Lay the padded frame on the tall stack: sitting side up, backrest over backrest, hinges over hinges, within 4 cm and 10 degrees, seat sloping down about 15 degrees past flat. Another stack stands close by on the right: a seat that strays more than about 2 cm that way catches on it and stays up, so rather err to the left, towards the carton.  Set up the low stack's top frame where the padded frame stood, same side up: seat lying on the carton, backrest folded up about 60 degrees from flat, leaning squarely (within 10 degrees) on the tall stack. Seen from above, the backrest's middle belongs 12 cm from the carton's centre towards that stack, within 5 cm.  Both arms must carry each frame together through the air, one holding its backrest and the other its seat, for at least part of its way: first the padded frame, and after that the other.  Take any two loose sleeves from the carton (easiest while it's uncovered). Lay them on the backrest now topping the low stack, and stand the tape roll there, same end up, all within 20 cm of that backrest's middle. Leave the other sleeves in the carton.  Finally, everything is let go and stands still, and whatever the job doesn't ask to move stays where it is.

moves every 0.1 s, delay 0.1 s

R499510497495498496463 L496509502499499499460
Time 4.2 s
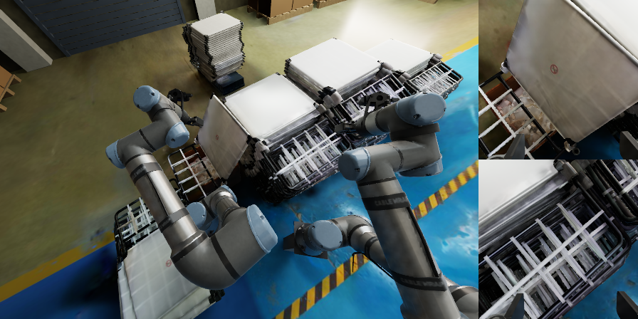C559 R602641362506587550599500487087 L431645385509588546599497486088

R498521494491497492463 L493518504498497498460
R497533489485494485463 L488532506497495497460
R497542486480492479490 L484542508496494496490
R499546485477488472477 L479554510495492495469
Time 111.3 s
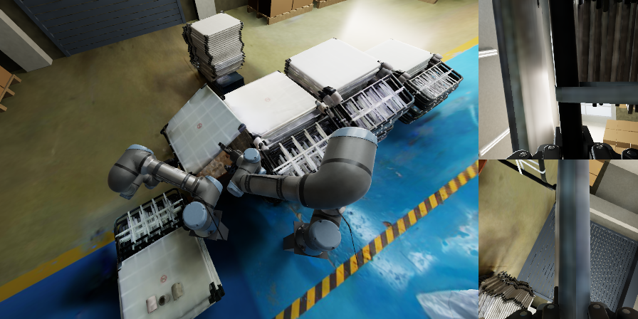C559 R453698393429510570463411475020 L366747404575458551532590528021

R501538502502501497490 L505547504502499497490
R501528502 L502534502
R501518502 L501522501
R501510502 L500512501
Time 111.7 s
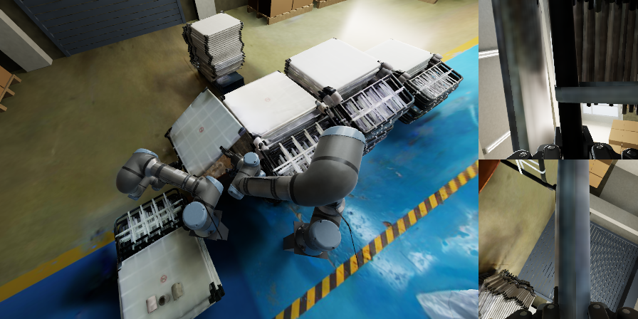C559 R453706393430510571460412474020 L368758404574455550534589530021

R501505502 L500506501
R501502502 L499503500
R501501501
hold
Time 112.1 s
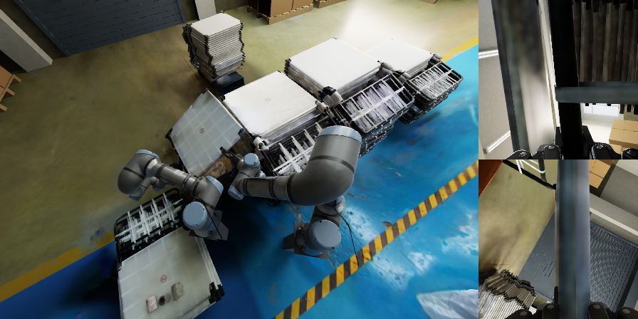C559 R453707393430510571460412473020 L368759404574455550534589530021

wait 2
R503496503502500498490 L504502503498500502490
R506492505503500496490 L509503507497500504490
R509486508505500494490 L515505511495500507490
R511480510506500492490 L519505514493500510490
R513477511507500490490 L524508517491500513490
R514475511508500489490 L527510519490499515490
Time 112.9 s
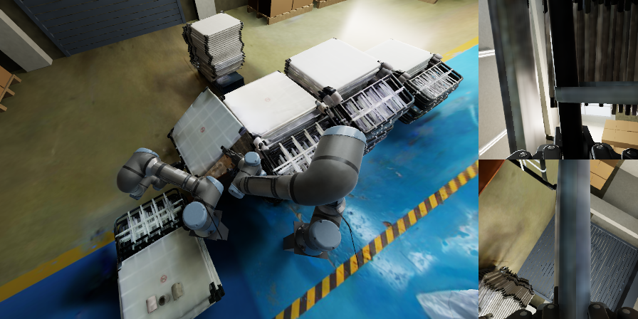C559 R456704395430512571455416470020 L371761407577462552528592526021

R515476512509500488490 L530514521488499517490
R515477512509500487490 L532517522487499519490
R514479511510500486490 L534521523485499522490
R513481511510500485490 L535523524484500524490
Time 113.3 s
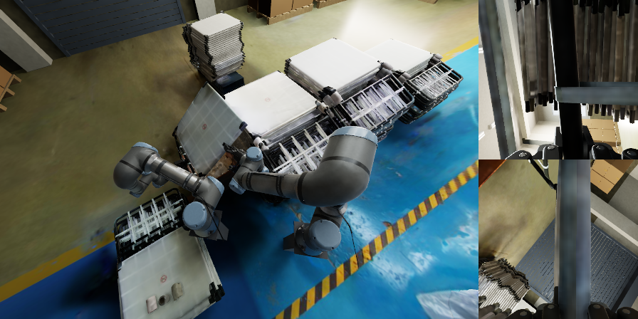C559 R460699397432514572447423464020 L379765412581479555514598516021

R512486510511500484490 L535527523483500526490
R511490509511500484490 L534529523482499527490
R509499507511500485490 L531534522482499528490
R507506506510500485490 L529538521482499529490
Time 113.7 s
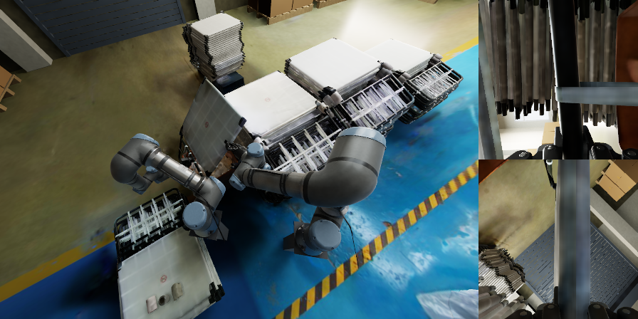C559 R463697399434517573437435458020 L387772417583506555492600501021

R507515506509500487490 L525541519482499529490
R507523507508500488490 L523544518481499530490
R508530507507501490490 L519545516481499530490
R509535508507501491490 L517547514481498531490
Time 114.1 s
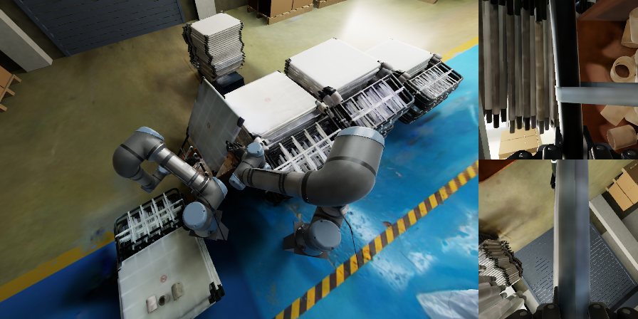C559 R464701400435518574431445453020 L394783422579533552469594486021

R510539508506501493490 L514546512481498530490
R510541508505500495490 L511545510482498529490
R510542508503500497490 L507542507483499527490
R510543508 L505541505484499525490
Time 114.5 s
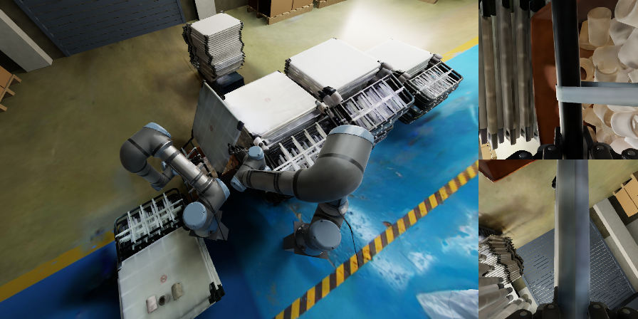C559 R466711402437519575428451451020 L398793424567559545448580472021

R509541507 L502537502486499523490
R508539506 L501535501487499521490
R507535505 L500531500488499518490
R505532505 L499528499489499516490
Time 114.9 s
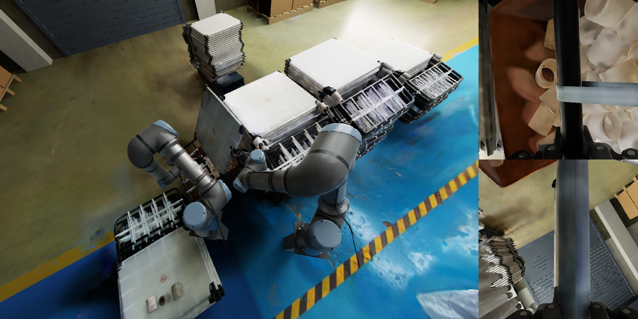C559 R469720403437519575427452451020 L398802425554575537434566463021

R504527504 L498524498491500514490
R503523503 L498521498492500512490
R502518502 L498517498494500510490
R501514502 L498514498495500508490
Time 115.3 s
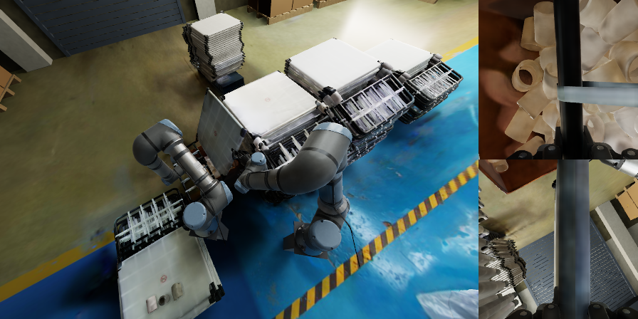C559 R469727404437519575427452451020 L398807425546583531428555458021

R501509501 L498510498496500505490
R500506501 L498507498497500503490
R500503501 L498505498
L498504498
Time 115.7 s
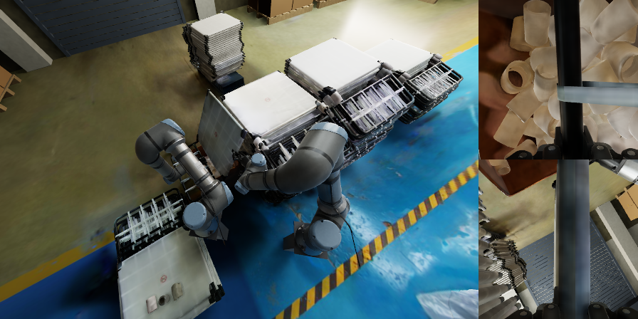C559 R470729404437519575427452451020 L398809425543586529426551457021

L498503498
L499503498
L499503498
L499503498
R501500502500501501529 L499503498500500501520
R502500503500502501529 L499502498500500501520
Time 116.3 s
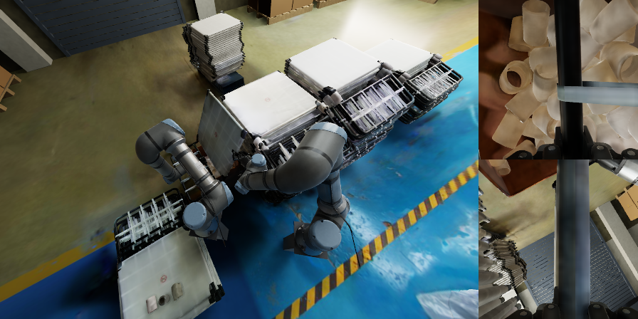C559 R470729404437519575427452451020 L398809425542586529426551457021

R503501504500503502529 L499502498500500501520
R505502505499504502529 L499502498500500500520
R506505504499504502519 L499496497500500499517
R506506504498504502506 L497491495
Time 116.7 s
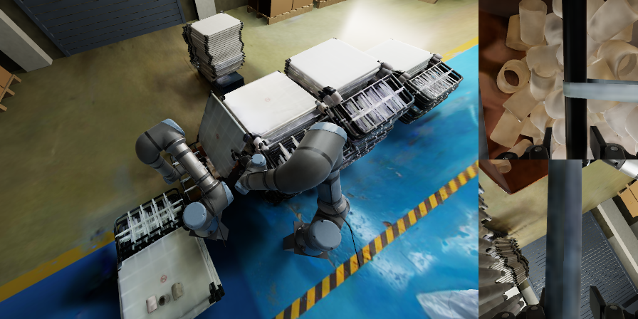C559 R471729405438518577427451453049 L397809425541586529425550457040

R508505499499504502500 L493483492
R510503493 L489475490
R512501485 L483468488
R515498479 L478462486
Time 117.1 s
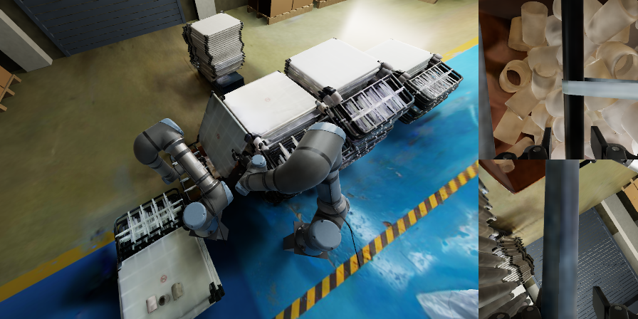C559 R473730405440518578426449455048 L395805424542586529425551457040

R516495471 L469457484
R516494465 L462454483
R513494462 L458453483
R511494461 L456454483
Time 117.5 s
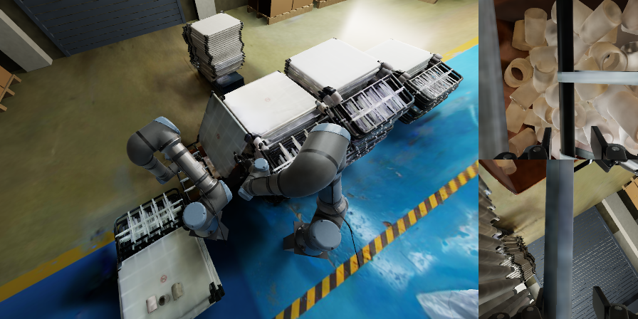C559 R476729399441518579426449456048 L389796421542586529425551457040

R508495465 L458457484
R505495469 L460461486
R503497479 L465466488
R502499486 L470471490
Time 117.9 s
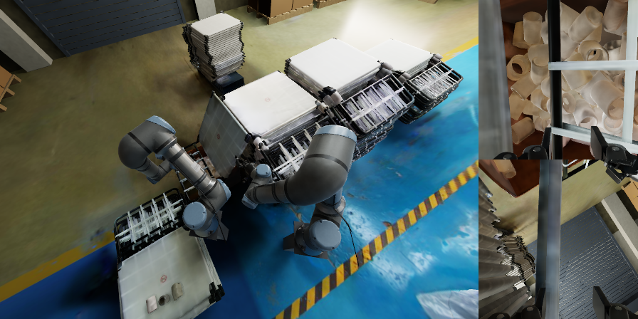C559 R478727390441517579426449456049 L377785417542586529425551457040

R501500493 L479480492
R501501496 L487487495
R500501498 L493493496
L497496498
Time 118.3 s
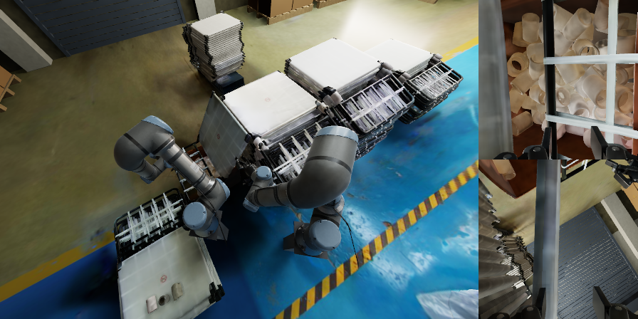C559 R479727388441517579426449456049 L372780415542586529425551457040

L499498498
hold
hold
hold
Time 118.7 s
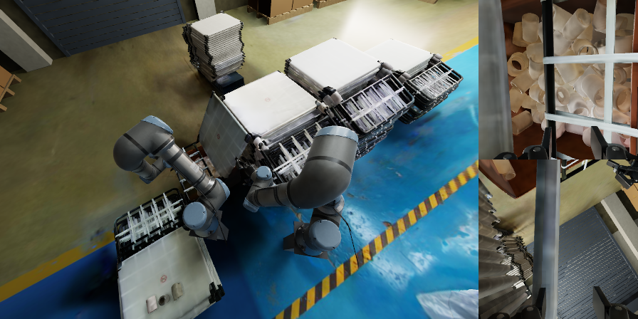C559 R479727388441517579426449456049 L372779415542586529425551457040

hold
hold
hold
hold
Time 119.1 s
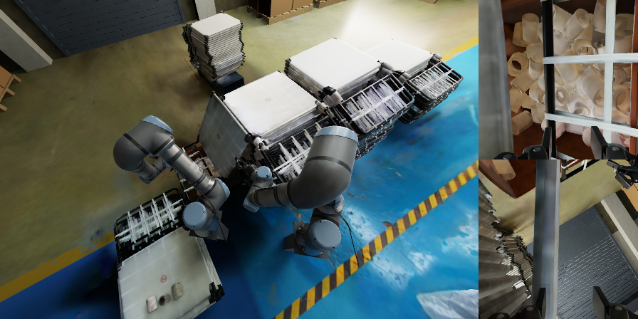C559 R479727388441517579426449456049 L372779415542586529426551457040

hold
hold
hold
hold
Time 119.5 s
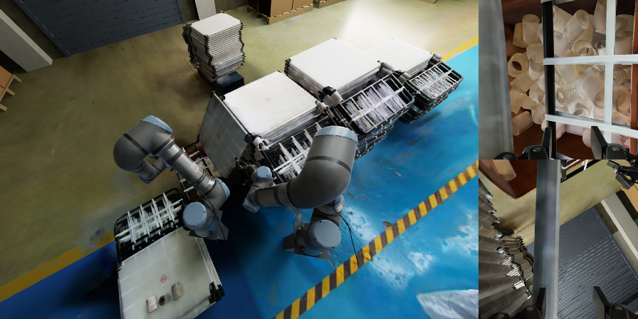C559 R479727388441518579426449456049 L372779415542586529426551457040

hold
hold
hold
hold
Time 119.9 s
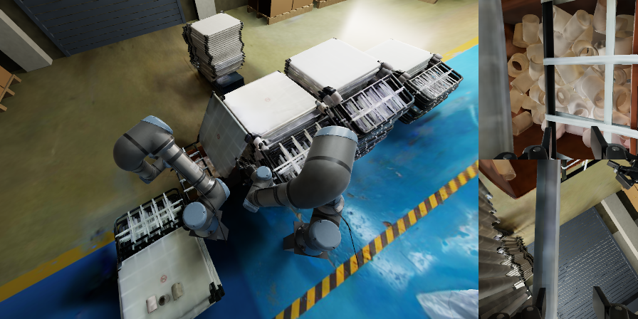C559 R479727388441518579426449456049 L372779415542586529426551457040

done
